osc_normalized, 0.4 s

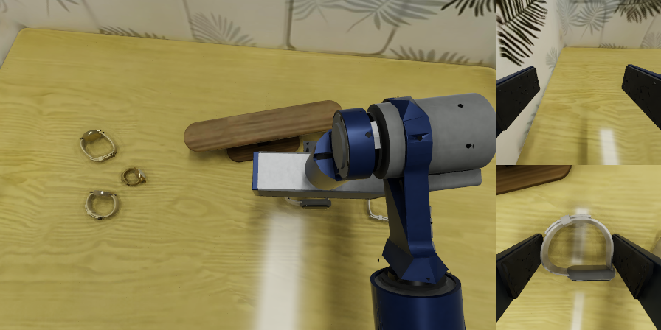R 458 -143 41, 23 1 -97, 6 -100 0, 67. L 389 401 142, 93 1 -36, 2 -100 1, 86. Camera 271 -94 561, 39 8 -92, 10 -99 -5

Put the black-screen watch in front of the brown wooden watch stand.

[-0.105, 0.653, 0.006, 0.005, 0.016, 0.206, -0.29, 0.000, 0.000, 0.000, 0.000, 0.000, 0.000, -1.00]
